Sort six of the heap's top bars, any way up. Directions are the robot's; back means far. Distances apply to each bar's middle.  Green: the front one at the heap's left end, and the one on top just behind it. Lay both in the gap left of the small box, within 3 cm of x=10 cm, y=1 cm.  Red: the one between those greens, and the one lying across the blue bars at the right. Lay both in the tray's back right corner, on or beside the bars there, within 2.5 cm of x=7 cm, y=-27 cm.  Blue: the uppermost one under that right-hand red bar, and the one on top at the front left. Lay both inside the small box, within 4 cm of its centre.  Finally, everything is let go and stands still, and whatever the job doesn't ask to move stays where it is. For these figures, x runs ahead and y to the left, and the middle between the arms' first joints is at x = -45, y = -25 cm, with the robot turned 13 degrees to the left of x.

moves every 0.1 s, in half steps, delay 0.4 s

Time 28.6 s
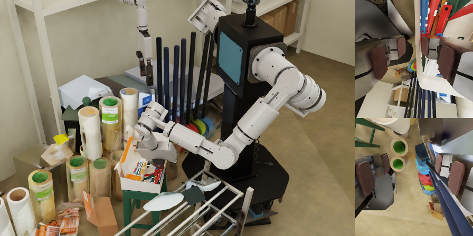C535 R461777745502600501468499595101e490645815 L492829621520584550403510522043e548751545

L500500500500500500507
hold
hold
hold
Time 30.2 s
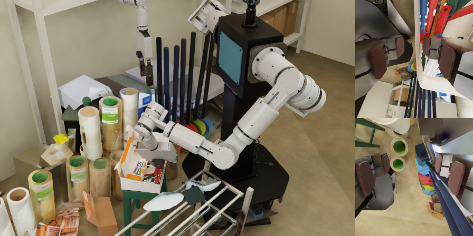C535 R461777745502600501468499595101e490645815 L492829621519584550403509522050e548751545

hold
hold
L500500500500500500506
hold
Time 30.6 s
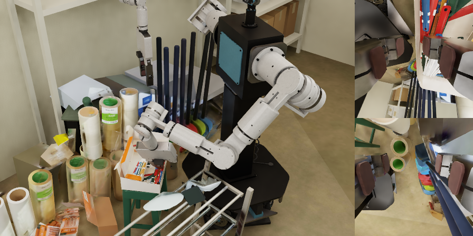C535 R461777745502600501468499595101e490645815 L492829621519584550403509522049e548751545

hold
hold
L500500500500500500509
hold
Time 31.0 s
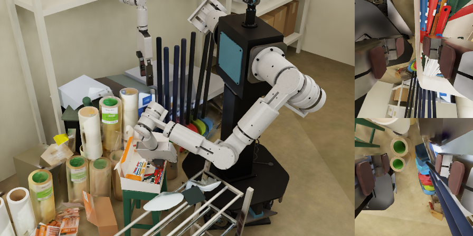C535 R461777745502600501468499595101e490645815 L492829621519584550403509522048e548751545

hold
hold
L500500500500500500506
hold
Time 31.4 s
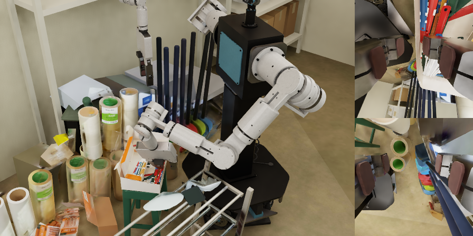C535 R461777745502600501468499595101e490645815 L492829621519584550403509522047e548751545

hold
L500500500500500500507
hold
hold
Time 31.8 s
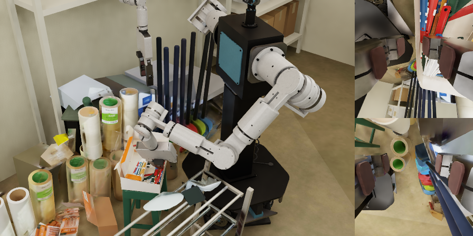C535 R461777745502600501468499595101e490645815 L492829621519584550403509522045e548751545

hold
L499500502500500500508
hold
hold
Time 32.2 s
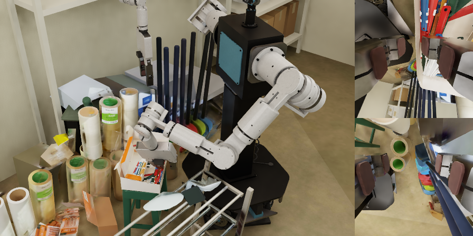C535 R461777745502600501468499595101e490645815 L492829621519584550403509522043e548751545

L500500500500500500506
hold
hold
hold
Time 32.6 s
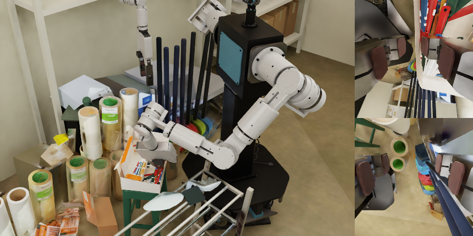C535 R461777745502600501468499595101e490645815 L492829620519584550403509522045e548751545

L500500500500500500508
hold
hold
hold
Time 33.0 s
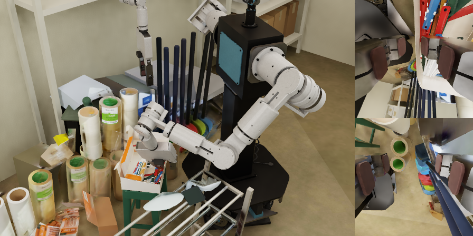C535 R461777745502600501468499595101e490645815 L492829620519584550403509522046e548751545

L500500500500500500506
hold
hold
L500500500500500500506
